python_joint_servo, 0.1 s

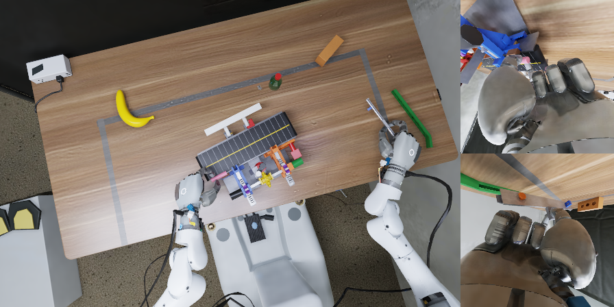R joints -87 -31 0 -121 -25 -47 -35, 454 -473 98, 64 -17 -75, -23 89 -39, 6, tips -56 -156 226, -55 -168 225, -28 -145 132, -7 -147 129, 13 -153 122. L joints 66 66 21 -144 -5 49 5, 443 132 118, 4 -48 -88, 91 38 -16, 8, tips -61 158 214, -64 178 217, -33 152 123, -12 154 120, 8 159 113. Camera 404 98 1133, 10 -3 -99, -28 -96 0
right.servo_j([-1.517, -0.536, -0.004, -2.115, -0.439, -0.820, -0.619])
right.gripper.move(0.006)
right.move_thumb(-0.056, -0.156, 0.226)
right.move_index(-0.055, -0.168, 0.225)
right.move_middle(-0.028, -0.145, 0.132)
right.move_ring(-0.007, -0.147, 0.129)
right.move_little(0.013, -0.153, 0.122)
left.servo_j([1.160, 1.156, 0.363, -2.507, -0.081, 0.856, 0.095])
left.gripper.move(0.008)
left.move_thumb(-0.061, 0.158, 0.214)
left.move_index(-0.064, 0.178, 0.217)
left.move_middle(-0.033, 0.152, 0.123)
left.move_ring(-0.012, 0.154, 0.120)
left.move_little(0.008, 0.159, 0.113)

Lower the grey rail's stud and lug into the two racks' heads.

right.servo_j([-1.576, -0.607, 0.009, -2.231, -0.441, -0.836, -0.534])
right.gripper.move(0.000)
left.gripper.move(0.000)
left.move_thumb(-0.062, 0.158, 0.214)
